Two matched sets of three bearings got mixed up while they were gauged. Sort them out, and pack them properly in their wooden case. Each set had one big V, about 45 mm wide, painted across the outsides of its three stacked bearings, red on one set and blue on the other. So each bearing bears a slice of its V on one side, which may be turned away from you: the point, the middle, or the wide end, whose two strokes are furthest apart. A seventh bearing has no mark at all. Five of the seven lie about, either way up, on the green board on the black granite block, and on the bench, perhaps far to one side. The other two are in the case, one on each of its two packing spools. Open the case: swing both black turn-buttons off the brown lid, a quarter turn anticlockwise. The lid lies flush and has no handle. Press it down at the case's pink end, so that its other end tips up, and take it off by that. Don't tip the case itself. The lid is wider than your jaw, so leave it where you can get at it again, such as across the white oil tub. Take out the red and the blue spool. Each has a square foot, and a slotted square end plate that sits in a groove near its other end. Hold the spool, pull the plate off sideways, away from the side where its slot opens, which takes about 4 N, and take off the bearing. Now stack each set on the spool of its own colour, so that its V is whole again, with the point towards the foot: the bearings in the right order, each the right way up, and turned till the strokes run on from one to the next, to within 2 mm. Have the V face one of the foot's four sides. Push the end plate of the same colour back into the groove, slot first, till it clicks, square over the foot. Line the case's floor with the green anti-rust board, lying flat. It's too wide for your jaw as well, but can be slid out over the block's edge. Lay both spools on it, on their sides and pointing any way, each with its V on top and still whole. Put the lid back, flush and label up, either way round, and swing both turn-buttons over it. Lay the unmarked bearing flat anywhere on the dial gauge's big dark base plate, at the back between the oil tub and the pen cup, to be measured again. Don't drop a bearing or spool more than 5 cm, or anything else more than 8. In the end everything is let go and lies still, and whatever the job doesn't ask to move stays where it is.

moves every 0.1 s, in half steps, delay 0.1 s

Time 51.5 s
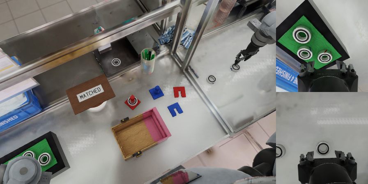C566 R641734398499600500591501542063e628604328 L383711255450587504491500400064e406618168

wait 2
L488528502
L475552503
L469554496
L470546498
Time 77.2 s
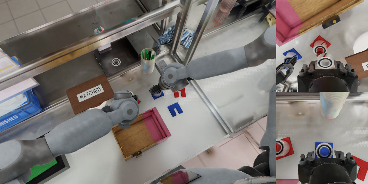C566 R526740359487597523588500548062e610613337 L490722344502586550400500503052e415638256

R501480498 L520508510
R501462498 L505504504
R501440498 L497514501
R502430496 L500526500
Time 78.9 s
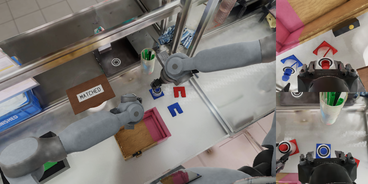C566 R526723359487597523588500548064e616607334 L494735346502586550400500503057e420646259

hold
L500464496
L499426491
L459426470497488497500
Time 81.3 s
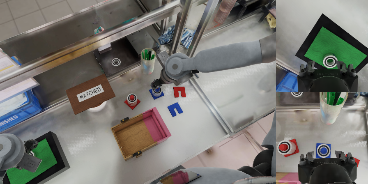C566 R526723359487597523588500548064e616607334 L390711273477597510462501407064e402620178

L486498492
hold
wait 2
R492490492508480501500 L493528501
R482480486519462501500 L485556505
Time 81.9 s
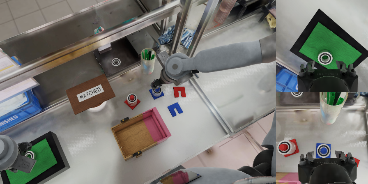C566 R526723359487596524586500551064e616607334 L387711272476597509466500406064e402620177

R477472473524448504500 L487564499
R473470467528440505500 L486554498
R474470465528438505500 L492530499500500500476
R472468462529436503500 L498514495500500500476
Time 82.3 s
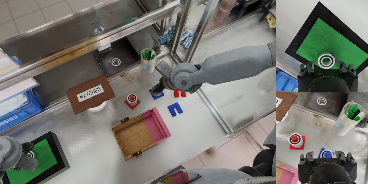C566 R520717355472590534560488579064e621605332 L384721273476597509465501406061e401621180

R474468465530438506500 L499504497500500500483
R474470465530438506500 L500504496498498499490
R475472466530440506500e523472481 L507470499499496497490
R473470467529440508500e519470482 L514438504500496494490
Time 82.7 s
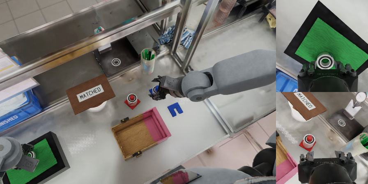C566 R514710348451579536519469593064e628603328 L384721272477597509466500406052e401621180

R475472466529440508500 L559438536512484472490
R476474470528440510500 L603460554516470451490
R474476469527440513500 L611470560513464445490
R477476477528442516500e523508486 L607470560510464446490
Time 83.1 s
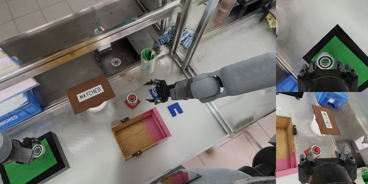C566 R506703340430567524480449583064e631599324 L401711279501599514483514402052e401621181

R478480480527442518500e522520490 L610472559506466444490
R476480479526444522500 L610472559503466442490
R474482480525446528500 L610472559499468441490e494532534
R474484480525448532500 L609476557494468441490e496538535
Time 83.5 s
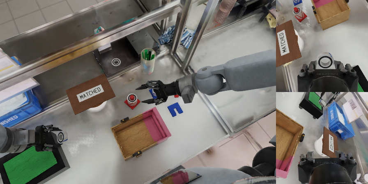C566 R500697333414551501459428556064e633601324 L426704292539589522516517403052e400623187

R475488481523450538500 L610476557491470440490
R474488480522452542500e468566530 L610476557489474439490
R475492483520460545500e463582530 L610476557485476437490
R474490485517466553500 L611478555483478438490
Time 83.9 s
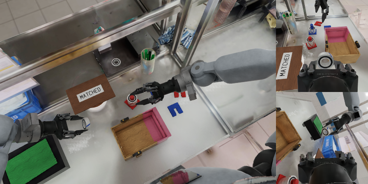C566 R494692326407524473469409527064e627611329 L452697304571565528539497408052e399632195

R479498487513474542500 L609480555480484439490
R483502495510482532500 L610480553478488439490e518584555
R489500500506492518500 L585488545482490451490e523578542
R495508502 L564492533485492463490
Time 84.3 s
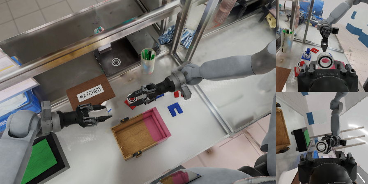C566 R490689323409500458493401515064e619624334 L475692315590533530541466415052e401644206

R498504504e487486505 L528494521493496482490
Re486486507 L508502506
L496504500
hold
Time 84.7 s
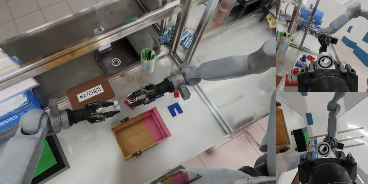C566 R490690323409499458494401515064e617624334 L481691319592523531538457418052e403650209

hold
hold
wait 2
R472500488
R445500477
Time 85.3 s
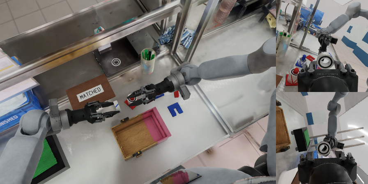C566 R489690323409500459494401514064e616624335 L481691319592523531538457418052e403650209

R440498466
R450500468
R474500480501498498477
R492500488501498498477
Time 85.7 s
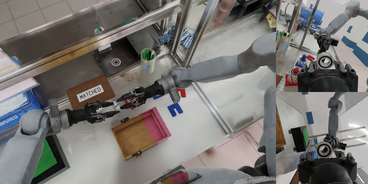C566 R479690319409500458493401514060e609625337 L481691319592523531538457418052e403650209

R499498497500500500484
R501500498500500500489
R501500498500500500489 L501500498500500500516
R501500498498500499489 L501500498500500500515
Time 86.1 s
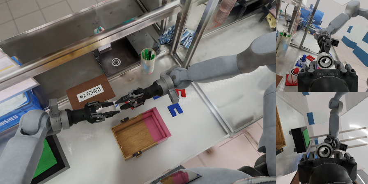C566 R478690318409501458493401513052e609625337 L481691319592523531538457418053e403650209

L500500500500500500512
Re493494501
R524508515498500488490e510472498 L466490488
R545514532497500475490 L431482478
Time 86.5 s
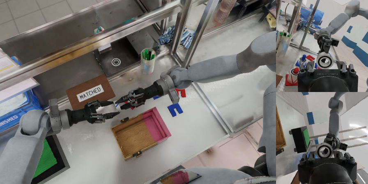C566 R479691319409502458491401514052e609622337 L480690318593523530537457418066e403649208

R555524556498504454490 L391500471498496521489
R554534562496506438490 L378518466496496540489
R554530562497510434490 L375524462495498548479
R557534561500512433490 L383528459494500550484
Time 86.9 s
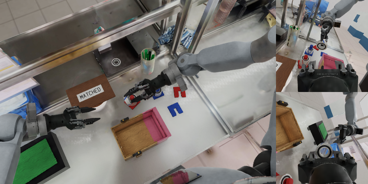C566 R490698331414534462456412519052e611607336 L458692311586541531546464419054e400641201

R557536556499514435490e471410488 L383530459494500550477
R556538558502516434490e463428489 L381528458494500550484
R555536560506520435490 L381528458494500552476
R553534566507522438490 L382530457492500551483e501482472
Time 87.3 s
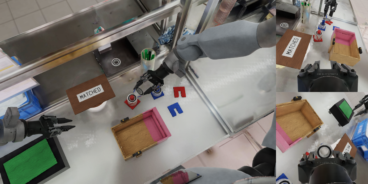C566 R502708343437572471423443529052e604590334 L432699302564571528557480420028e399632195

R557536565509526438490 L385530458492502549482e502488475
R556538567513528438490e429474498 L384528460492502549490
R553536566516528442490e428490500 L383528459492502549490
R545536562516530446490 L385528458492502549500
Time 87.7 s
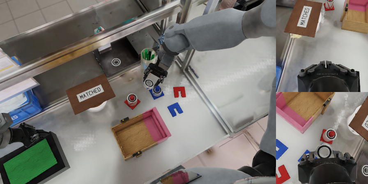C566 R515716357472595487412480544052e588580332 L406706293533592523561498420002e399628190

R539532547516524457490 L385530458491502548500
R530526537514518467490 L389528460491502548500
R519514517506510481490e487522510 L411524469493502538500
R505506504e517522511 L437518475495502528500
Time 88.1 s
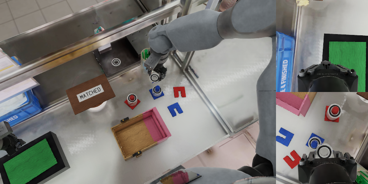C566 R522721367499600500418499557052e575581332 L381712285499599516557514419000e400626186

L469510487496502514500
L494506493
hold
hold
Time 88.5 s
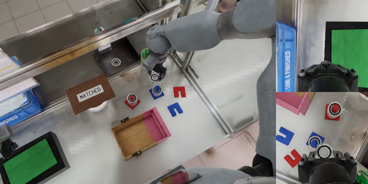C566 R522721367500600500418500558052e576583333 L375714283491598515555517418000e400625186

hold
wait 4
R508506482 L500526500
R517512464 L500552500
R522514453500496500490 L505558493
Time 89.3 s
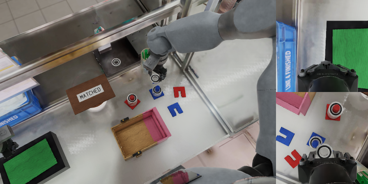C566 R523722365500600500418500558052e577583333 L375717283490598515555518418000e400626186

R522512457e533502503 L502546494
R513506473e528508505 L509522484
R502502486 L518508473
R498512495 L522502468
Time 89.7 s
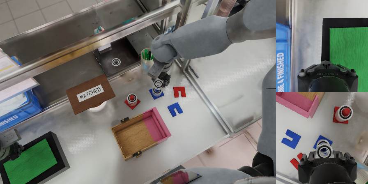C566 R526724359500600501418500557052e582583334 L376725281490598515555518418000e400627186

R500524496 L523502471
R501536498 L523500471
R500542500 L524500469
R502544501e500540515 L523502471
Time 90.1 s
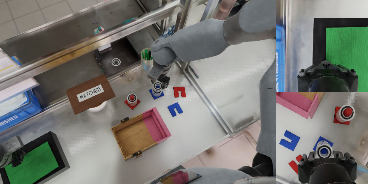C566 R526729359500600500418500557052e581586335 L379724276490598515555518418000e401623180

R501544498e503540514 L524502469
R499526497 L524502469
R498508499 L524502469
L517500481
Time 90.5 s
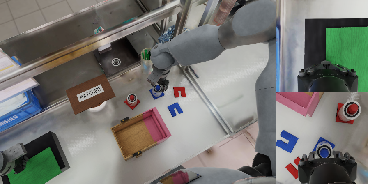C566 R527736359500600500418500557052e581592337 L383725270490598515555518418000e403620176

L508500490
L503500497
hold
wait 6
R500500500500500500514 L502476494510498508514
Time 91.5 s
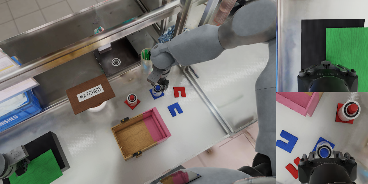C566 R526736359500600500418500557052e581592337 L385725268490598515555517418000e404617173

R500500500500500500513 L504450491521496517509
R501500498500500500510 L519454465531496528513
L539470445539498536506
R501472498 L557484422539498536511
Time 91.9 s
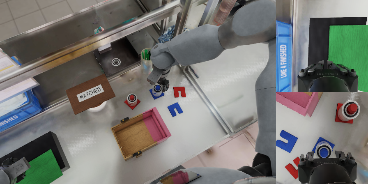C566 R526736359500600501418500557063e581592337 L383716264472590532553543427012e411606162

R501446498 L561484426540498534508
R499434502 L560498419542496533510e532444485
R498440499e532474490 L561512411544496536506e488488519
R500466496e526490496 L557522400546494539507
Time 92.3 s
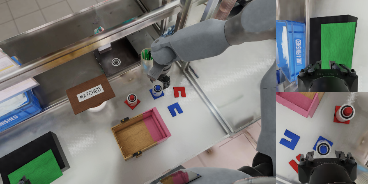C566 R526726359501600501417500556064e583587335 L391713251451568555540573445024e421593153

R499488497 L560528389549494542505e409620583
R502498496 L534540419537494535500e404636599
L515550450526498531500e411640612
L505538472513502521500e441598584
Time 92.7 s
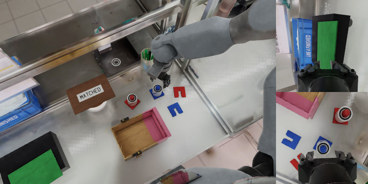C566 R526724359500600500418500557064e586586335 L397718240437544565528590466030e411604161

L499520491504504510500e477542538
L496504498
L498498504
L498498504
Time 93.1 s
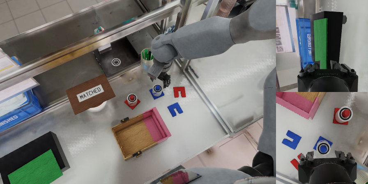C566 R526723359500600500418500557064e586586335 L398722237435537567521593469030e405615170

L498498504
L498498504
L498498504
L498498504
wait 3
L492504510
L483510519
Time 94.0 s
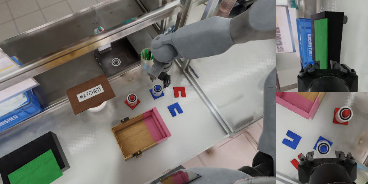C566 R526723359500600500418500557064e586586335 L397722237435537567521593469030e405615170

L477510525
L477508525
L487496514500500500484
L497486507500500500484
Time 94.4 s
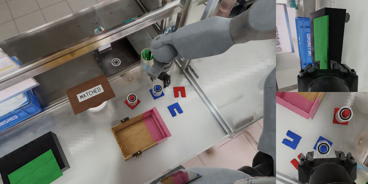C566 R526723359500600500418500557064e587586335 L393724241436537567521593469028e405615170

R529500503496484500500 L497474503500500500483
R556498506491470501500 L496464509500500500491
R586520512489458500509 L495448511500498500488
R596540514488448502509 L496438516502500501493
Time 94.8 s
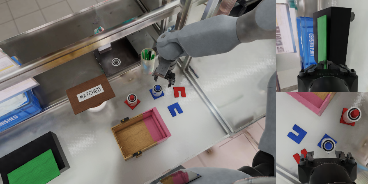C566 R533724359500600496409501541065e591586334 L392718242436537567521593468007e409609164

R601552512488450503508e562542507 L506436522501514498495
R598554511488452503500e565550506 L517440527497526497500
R573544507490464504500 L523448538494540500500e541412485
R554530505492474503500 L533464551492552499500e528420505
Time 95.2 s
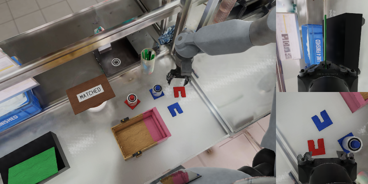C566 R552733362501599489400501504074e602592335 L394706247446539575517592464004e419595154

R529516503496488500500 L534472553490558498498
R512508503 L530470552491556501498
L530470554490556502498
L533470555490556502498
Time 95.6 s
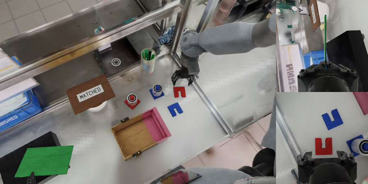C566 R558735363501599486400500496074e605594335 L404700259483545587502589454004e424583155

L533470555491556505498
L538472555491556507498e484496523
L541474556491556507498e473508528
L545476558491558505498
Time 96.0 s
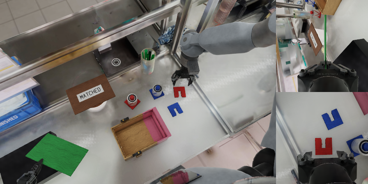C566 R558736363501599486400500496074e604595335 L413695270519552583479585452004e422581157

L548478555492558508498
L548480555494556508498
L556482554494556508498
L557484555496556509498e447536569
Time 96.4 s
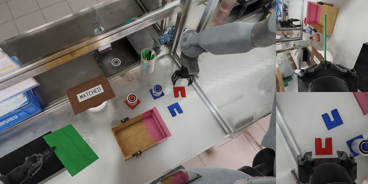C566 R558736363501599486400500496074e604595335 L426692280549559564456580460004e415589163

L563486552498556510498e450476618
L575492549495560511498e459436660
L595498548495568511498e470430685
L610502553495574511498e481440700
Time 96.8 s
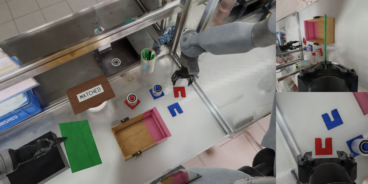C566 R558736363501599486400500496074e604595335 L436689287563565543438575476004e407588182

L622508551498574510498e499452704
L614510544499566508498
L599514533500560506498
L599514533501558503498e555478669
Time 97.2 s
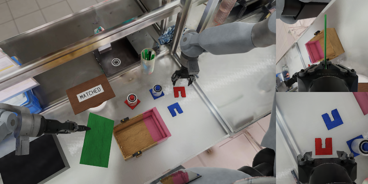C566 R558736363501599486400500496074e604595335 L458691296570571507429570509004e409578220

L602518530500558500498e576482671
L604522526500560500498
L608524526501558498498
L612522528501558498498e606520636
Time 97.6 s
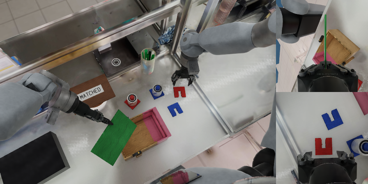C566 R558736363501599486400500496074e604595335 L479695301566571477439569539004e423576253

L613524526501558498498e616528627
L613528526502558501498
L592522524501546498498
L577516519501536498498
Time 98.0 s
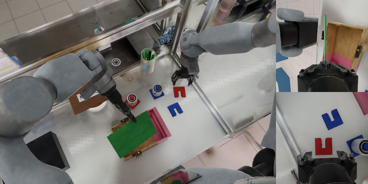C566 R558736363501599486400500496074e604595335 L502700305551571451460569560004e444582276

Re509504499 L535510515502518501498e520532524
Re509504499 L517500507e491520505
L501496503
hold
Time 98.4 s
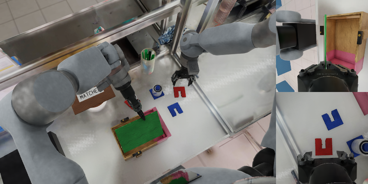C566 R558736362501599486400501496074e605595335 L508702307544572446467569565004e450588282

L503500497
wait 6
L502522501499498497498
L501546503
L499564502
L499570502e481560509
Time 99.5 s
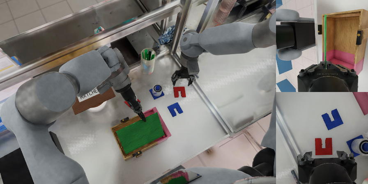C566 R558736363501599486400500496074e605595335 L509707307546571446468570564004e449593284

L501572498e478566506
L505568498
L503552499
L503538499
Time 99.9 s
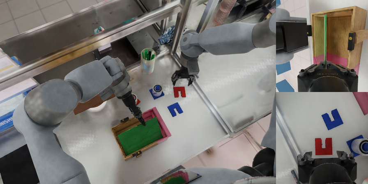C566 R558736363501599486400500496074e605595335 L509721306546571446468570564004e447604285

L498522499512500507514
L495514496521502513512e469470481
L496504498523502512509e466466477
L497508507524502510500
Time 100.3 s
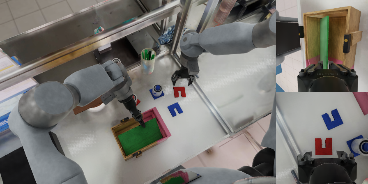C566 R558736363501599486400500496074e605595335 L508727307541579454464560571014e444603284

L493512512525502513500
L491514516525500513500
L494500510517500507500
L492488508507500503500
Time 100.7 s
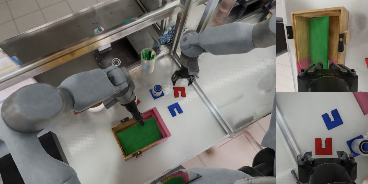C566 R558736363501599486400500496074e605595335 L506729310534589469460543581015e440598280

L486462513
L481440518
L480434522
L481440518
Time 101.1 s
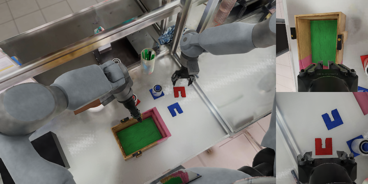C566 R558736363501599486400500496074e605595335 L504721313533590471459542581015e439592278

L486466512
L495488507e509484499
Le510492502
hold
